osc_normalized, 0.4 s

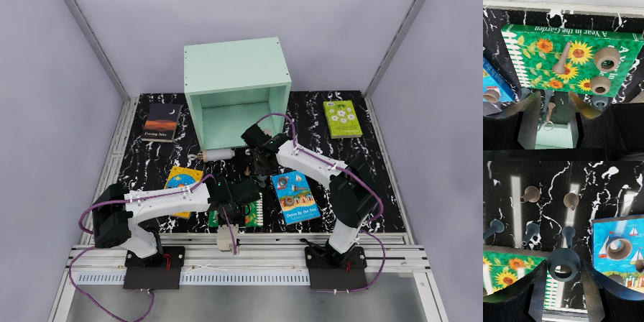R 283 -66 101, 37 7 -92, 13 -99 -2, 37. L 132 26 111, -1 -15 -99, -2 99 -15, 31. Camera -170 -14 957, 51 3 -86, 1 -100 -2

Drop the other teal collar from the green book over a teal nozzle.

[0.002, -0.004, 0.004, 0.001, 0.003, -0.002, 0.45, -0.005, -0.029, -0.103, 0.067, -0.067, -0.077, 0.29]
